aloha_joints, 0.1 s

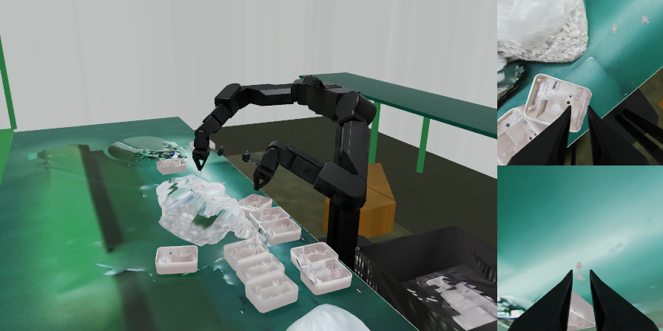R joints -82 34 101 -79 55 66 -43, 521 -253 32, 7 -4 -100, 43 90 -1, 26. L joints 32 -39 -35 116 51 10 -89, 402 175 87, 30 -26 -92, -62 -79 2, 25. Camera 998 1680 765, -33 -88 -34, -94 35 0
[0.552, -0.689, -0.619, 2.024, 0.897, 0.169, -1.561, 0.25, -1.425, 0.595, 1.760, -1.372, 0.955, 1.144, -0.750, 0.26]

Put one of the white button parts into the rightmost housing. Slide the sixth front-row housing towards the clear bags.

[0.761, -0.770, -0.887, 1.982, 1.018, 0.199, -1.558, 0.26, -1.427, 0.596, 1.748, -1.371, 0.953, 1.144, -0.744, 0.26]
